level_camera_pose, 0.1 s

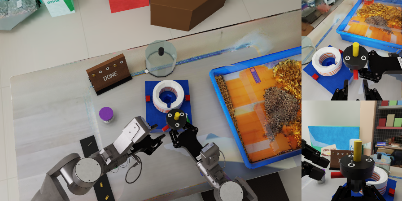R 73 840 249, -59 0 81, 81 0 59, 20. L 19 799 208, 70 51 51, 59 0 -81, 29. Camera 985, 0 93 36, 100 0 0
R518710312441500581581500559020 L505700302570551551559500419029

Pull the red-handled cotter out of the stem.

R518710312441499581581500559000 L505700302570551551559500419028
